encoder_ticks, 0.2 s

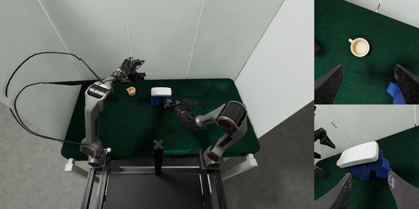R joints 52 92 -19 39 -52 13, 300 -104 168, 88 33 -34, 16 -88 -45, 60. L joints -23 121 -100 13 58 -48, 465 147 155, 32 8 -94, 35 -94 4, 84. Camera -242 -12 941, 56 0 -83, 0 -100 0
2640,3098,1829,2486,1459,2198,60,1785,3421,908,2195,2707,1499,84

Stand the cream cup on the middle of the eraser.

2640,3098,1829,2486,1459,2198,60,1801,3495,913,2251,2662,1378,85
